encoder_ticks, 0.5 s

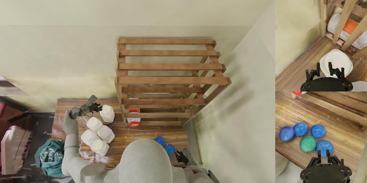R joints -63 36 9 -102 15 -11 23, 162 -293 170, 61 42 -67, 57 -82 0, 15. L joints -26 40 16 -56 -7 14 -58, 538 351 267, 53 -52 -67, -70 -71 -1, 24. Camera 43 40 1412, 49 -1 -87, -1 -100 1
1330,2458,2145,891,2222,1922,2310,15,1749,2502,2227,1414,1963,2203,1383,24

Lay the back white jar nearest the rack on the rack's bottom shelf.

1330,2458,2145,891,2222,1922,2310,15,1706,2450,2256,1518,1986,2143,1401,21
